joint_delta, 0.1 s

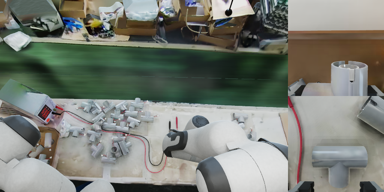R joints 24 5 -11 -168 24 164 58, 290 -176 61, -14 6 -99, -38 -93 0, 51. L joints 43 28 17 -124 -15 149 27, 270 720 86, -1 -1 -100, 100 0 -1, 55. Camera 57 17 1114, 44 2 -90, 3 -100 -1

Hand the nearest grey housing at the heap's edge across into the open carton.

R498503498498498506496501 L503506499502495512506495
